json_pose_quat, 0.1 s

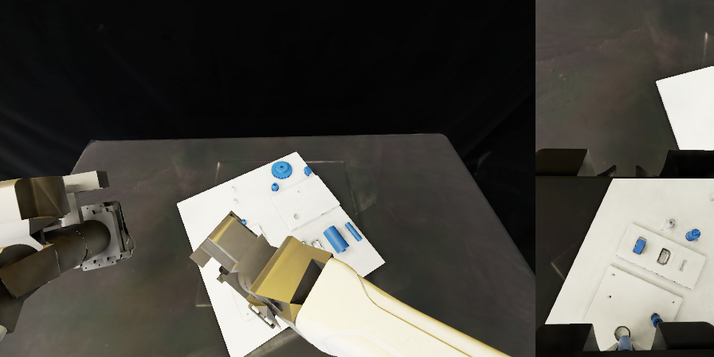R 246 38 62, 24 27 -93, 76 -65 0, 13. L 329 300 113, 57 9 -82, 15 -99 0, 21. Camera 173 26 553, 56 -3 -83, -7 -100 -1
{"right": {"position": [0.246, 0.038, 0.062], "rotation": [0.076, -0.892, -0.412, -0.169], "gripper": 0.013}, "left": {"position": [0.329, 0.300, 0.113], "rotation": [0.025, -0.950, -0.071, -0.302], "gripper": 0.021}}

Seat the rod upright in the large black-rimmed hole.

{"right": {"position": [0.246, 0.042, 0.061], "rotation": [0.077, -0.891, -0.413, -0.175], "gripper": 0.000}, "left": {"rotation": [0.025, -0.951, -0.071, -0.301], "gripper": 0.022}}
